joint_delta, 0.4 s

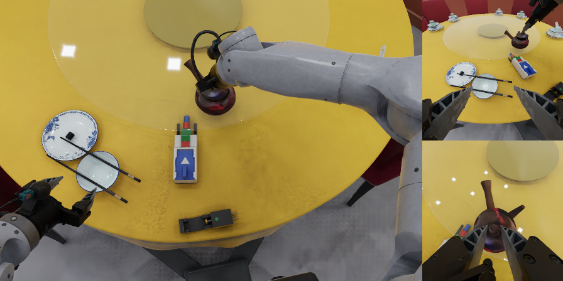R joints -4 -60 -20 -77 123 36 -32, 559 -80 133, 40 15 -91, 34 -94 0, 22. L joints -25 34 48 -132 -50 32 -15, 321 277 185, 64 -35 -69, -49 -87 -1, 81. Camera 104 19 856, 37 -7 -93, -19 -98 0

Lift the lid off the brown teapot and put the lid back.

R500500500500499500500483 L621671369592556324295501
